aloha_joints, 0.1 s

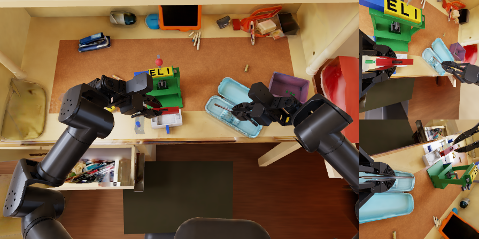R joints -42 -53 40 -116 -35 62 40, 487 -148 80, 28 57 -77, 90 -45 0, 6. L joints -48 44 -39 -107 4 50 -79, 484 127 124, 4 -61 -79, -100 -7 0, 19. Camera 150 58 974, 33 -1 -94, -2 -100 0
[-0.835, 0.765, -0.677, -1.875, 0.070, 0.871, -1.382, 0.20, -0.736, -0.918, 0.692, -2.019, -0.603, 1.078, 0.695, 0.06]

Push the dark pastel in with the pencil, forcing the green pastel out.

[-0.835, 0.765, -0.677, -1.875, 0.070, 0.871, -1.382, 0.00, -0.593, -0.944, 0.545, -2.077, -0.688, 1.142, 0.547, 0.00]
